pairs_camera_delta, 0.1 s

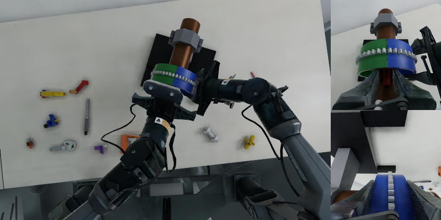R 85 -75 551, -56 -17 81, -30 95 -1, 56. L 12 -56 475, 22 -67 71, 96 28 -3, 27. Camera 696, -1 -2 -100

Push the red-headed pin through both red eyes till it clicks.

R: position x=+0 y=+0 z=+0 rotation rx=+0.1 ry=+0.0 rz=-0.1 grip=-42 | L: position x=-4 y=+13 z=-3 rotation rx=-1.1 ry=-0.7 rz=+0.0 grip=+1
